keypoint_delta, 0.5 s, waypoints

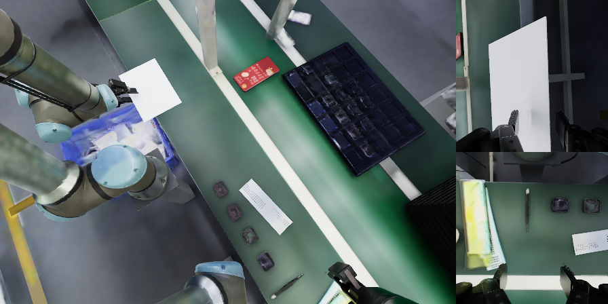R 252 540 -160, 0 100 0, -54 0 84, 66. L -370 753 433, 67 65 35, -57 76 -30, 47. Camera 765, 0 96 27, 100 0 0

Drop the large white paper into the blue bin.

R500500500502500496497500504 L503503501523468512477530488
